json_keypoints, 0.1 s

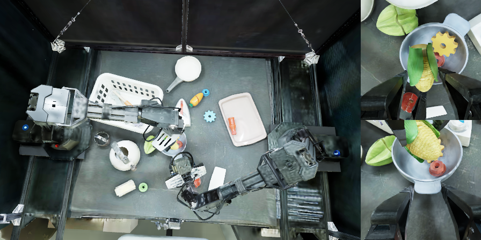R -74 -2 51, 74 34 -59, 41 -91 -1, 39. L -17 32 96, -11 9 -99, 81 -57 -14, 44. Camera -164 -11 962, 26 1 -97, 5 -100 0
{"right": {"points": [-162.3, -42.7, 121.1, -86.3, 24.8, 50.9, -62.0, -28.9, 50.4]}, "left": {"points": [-3.8, 21.2, 214.9, 8.8, 13.8, 91.6, -43.1, 50.5, 100.8]}}

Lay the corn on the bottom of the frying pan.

{"right": {"points": [-162.2, -42.9, 120.9, -84.8, 21.5, 50.7, -63.2, -26.1, 50.2]}, "left": {"points": [40.7, 16.0, 246.4, 52.1, 10.1, 123.7, 4.0, 40.6, 131.2]}}
